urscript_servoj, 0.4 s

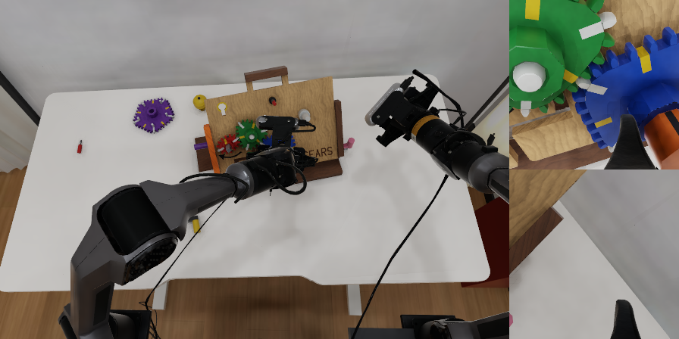R joints 1 97 -48 -42 -19 -9, 458 -249 241, 82 23 -52, 54 -61 58, 42. L joints -51 124 -85 42 39 -75, 379 -21 145, 52 -3 -85, -8 -100 -1, 48. Camera 14 -10 873, 41 6 -91, 2 -100 -6
servoj([0.0190, 1.6940, -0.8426, -0.7310, -0.3258, -0.1626]) # right
rq_move(147) # right
servoj([-0.8910, 2.1725, -1.4907, 0.7301, 0.6851, -1.3030]) # left
rq_move(133) # left

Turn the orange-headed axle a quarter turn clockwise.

servoj([-0.0212, 1.7292, -0.9092, -0.5543, -0.1191, -0.0578]) # right
rq_move(148) # right
servoj([-0.9897, 2.2314, -1.5013, 0.9999, 0.8394, -1.2736]) # left
rq_move(131) # left
